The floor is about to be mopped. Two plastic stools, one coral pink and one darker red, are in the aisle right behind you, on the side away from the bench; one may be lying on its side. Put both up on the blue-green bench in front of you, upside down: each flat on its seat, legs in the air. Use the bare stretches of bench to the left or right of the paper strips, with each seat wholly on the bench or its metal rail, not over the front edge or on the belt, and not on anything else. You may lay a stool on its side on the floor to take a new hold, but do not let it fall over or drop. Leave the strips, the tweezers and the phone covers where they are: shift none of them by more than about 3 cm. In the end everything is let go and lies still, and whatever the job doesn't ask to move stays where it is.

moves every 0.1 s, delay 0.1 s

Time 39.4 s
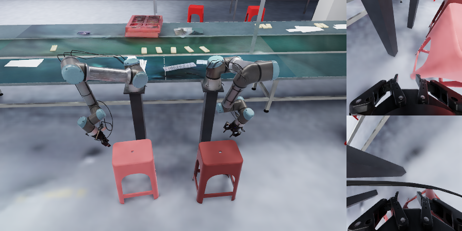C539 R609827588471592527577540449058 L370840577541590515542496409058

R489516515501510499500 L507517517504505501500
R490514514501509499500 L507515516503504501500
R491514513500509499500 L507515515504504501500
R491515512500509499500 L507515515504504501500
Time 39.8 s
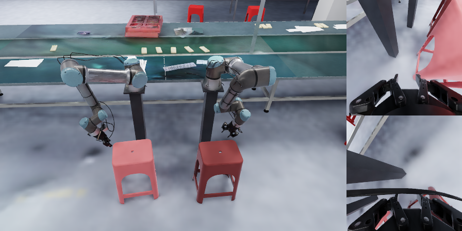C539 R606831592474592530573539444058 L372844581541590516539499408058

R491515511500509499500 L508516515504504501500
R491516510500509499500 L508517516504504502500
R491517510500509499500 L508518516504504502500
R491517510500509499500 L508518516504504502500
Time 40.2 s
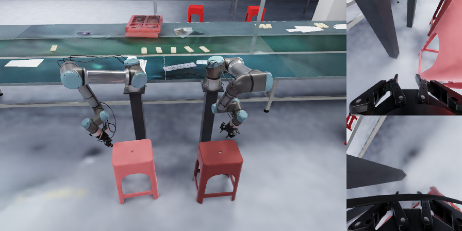C539 R604834594477592532569539438058 L374848585541590518536502407058

R492516508500508499500 L507516514504504502500
R493516507500509499500 L508516513503504502500
R493517505499509499500 L508516512503504502500
R493518504499509499500 L509517512503504502500
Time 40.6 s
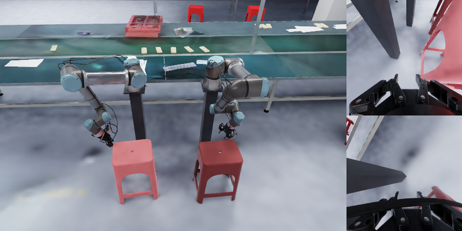C539 R602838596480592533564538434058 L376852588540590519533506406058

R493519503499509499500 L510518511503504502500
R493520503499509499500 L510519511504504502500
R493520503499509499500 L511519511504504502500
R494518502499509499500 L509517510503504502500
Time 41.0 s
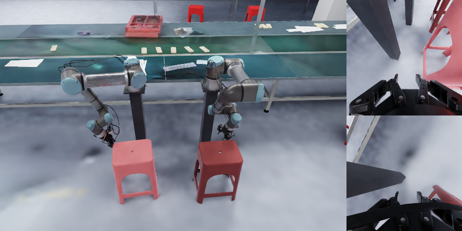C539 R600843597483593534560537429058 L378856591539590520530508405058

R494519501499509499500 L510517509503504502500
R494519499498509498500 L511517507502504502500
R494521498498509498500 L512518506502504503500
R493522497498509498500 L513519505502504503500
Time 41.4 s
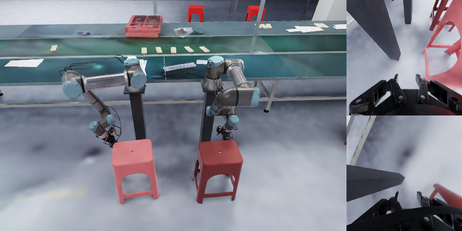C539 R599847597487593534555536424058 L381861592539590521527511404058

R493522496498509498500 L513519505502504503500
R493523496498509498500 L514519504502504503500
R494520496498508499500 L512517504502503502500
R494520495498508499500 L512516502501503502500
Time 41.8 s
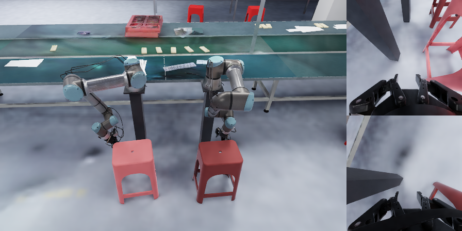C539 R597852596491594533549533420058 L384865594537590521524513404058

R493520495497508499500 L513516500500503502500
R493521494497508499500 L514516499500503502500
R493522493497508498500 L514517497500503503500
R493523493497508498500 L515517497500503503500
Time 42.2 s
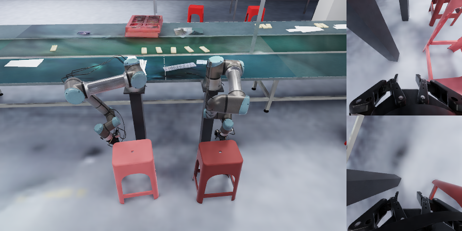C539 R596857594494595532544531416058 L388869594536591520521513403058

R493523492497508498500 L515517497500502503500
R493523493497508498500 L514517497499502502500
R492522492497508499500 L514516496499502502500
R492522492496508499500 L515516495499502502500
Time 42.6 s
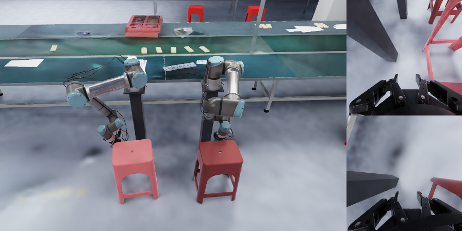C539 R594862592497595530539528412058 L391873593535592519519513403058

R492522492496508499500 L515515494498502502500
R492522492496508499500 L515515494498502502500
R492522492496508499500 L515514493498502502500
R491522491496508499500 L515514493498502502500
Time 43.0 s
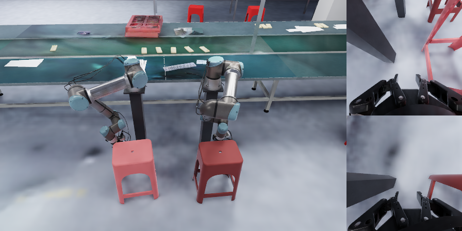C539 R592867590500596527533525409058 L395877592534592518517512402058

R491522491497508499500 L515514493498502502500
R493518493497507499500 L512512495499502502500
R493518493497507499500 L512512494498502502500
R493518493497507499500 L513511494498502502500
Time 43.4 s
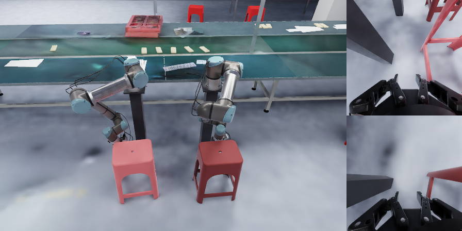C539 R590872588502597524528522407058 L399880590533593516516511402058

R492520492496507499500 L514512493498502502500
R491521492496507499500 L515512493497502502500
R490521492496507499500 L516513492497501502500
R490521492496507499500 L515512492497501502500
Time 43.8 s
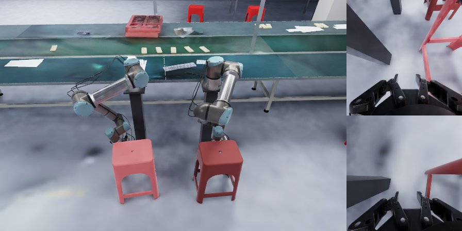C539 R588877586505598521523519405058 L402883589532594513514509401058

R491520492496507499500 L515512493497501501500
R492517493497506499500 L513510494
R493516494497506499500 L512509494498501501500
R493515494497505499500 L511508494
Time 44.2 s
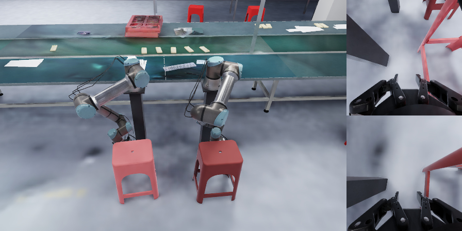C539 R586881584507598518517516403058 L406886587531594511514507401058

R494514495497505499500 L511507494498501501500
R494513495497504500500 L510507495
R494512496497504500500 L509506495498501501500
R495511496497504500500 L508506496
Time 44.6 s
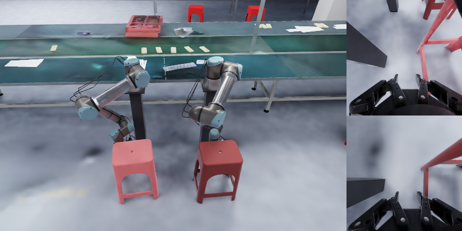C539 R585885583508599515514514402058 L409888586530595509513506401058

R495510497498504500500 L507505496
R496509497498503500500 L507505496498501501500
R496508497498503500500 L506504497
R497507498 L506504497
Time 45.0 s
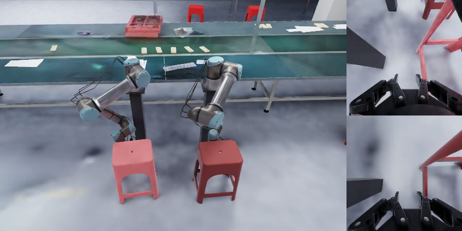C539 R584887582508599513511512401058 L411889585530595508512504401058

R497507498 L505503497
R497506498499502500500 L504503497
R498505498 L504502498499500500500
R498505498499502499500 L503502498
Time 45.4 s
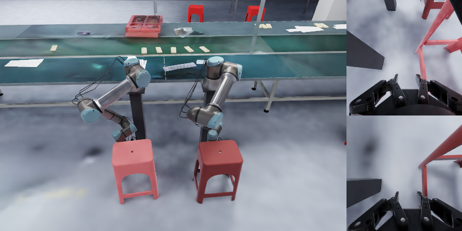C539 R583888581508599512509511401058 L412890585530595507512504401058

R498504499 L503502498
R498504499 L502502498499500501500
R498504499499502500500 L502502498
R499504499 L502502498
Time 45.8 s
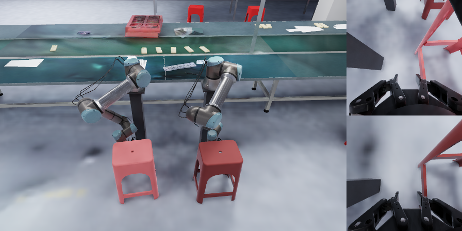C539 R582889581509599511508510401058 L413890584530595506512503401058

R499504499 L502502498
R499504499 L503502499499501500500
R498504499499502500500 L503502499
R498504499 L503502499
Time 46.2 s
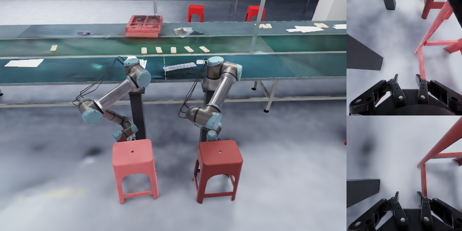C539 R582890581509599510507510401058 L414891584529595506512502401058

R498504499 L502501498
R499504499 L501501498
R499503500
R500502500
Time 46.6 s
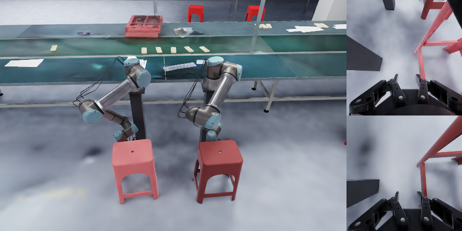C539 R581891580509599510506509401058 L414891584530595505512502401058

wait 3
R500501495497500499500 L500501494497500500500
R500501489495499499500 L500502488495499500500
R499502484493499499500 L500503482494499500500
R499502480491498500500 L500503479493499500500
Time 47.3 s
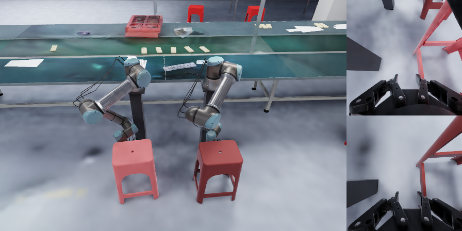C539 R582891579510599507506507400058 L414892582530595503512500401058

R499502481492499500500 L500503479493499500500
R499503480491498500500 L501505479493499500500
R499504479491498500500 L501506479493499499500
R499506478491498500500 L502508478493499499500
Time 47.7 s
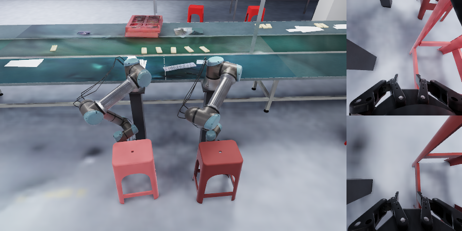C539 R581892574510599500507499400058 L415893577530595498512494401058

R499507477490498499500 L502509478493499499500
R500507479491498499500 L502509480494499499500
R500509480492499499500 L503511482494499499500
R500511481493499500500 L504513484495499500500
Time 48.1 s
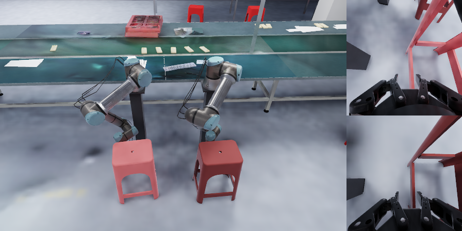C539 R582894569511599493509492401058 L415895572531595493513488402058

R500513482493499500500 L505515485496499500500
R501515482493499500500 L505517485496499500500
R501515483494499500500 L505516486496499500500
R502517486495499500500 L506518489
